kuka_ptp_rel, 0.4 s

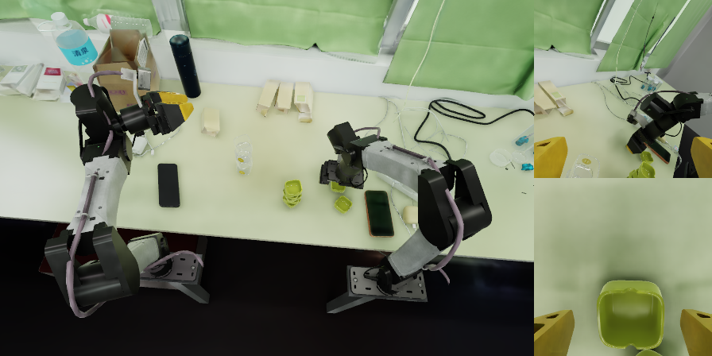R joints 26 95 57 -42 5 30, 288 -183 35, 18 -1 -98, -7 -100 -1, 69. L joints 18 63 45 18 78 -32, 297 233 334, 49 -87 0, -74 -42 52, 79. Camera -161 25 852, 48 1 -88, 7 -100 2

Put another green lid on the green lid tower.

R: PTP_REL {A1 0.07, A2 0.61, A3 -0.54, A4 1.17, A5 0.06, A6 -0.03}
R: GRIP(69.4)
L: GRIP(78.4)
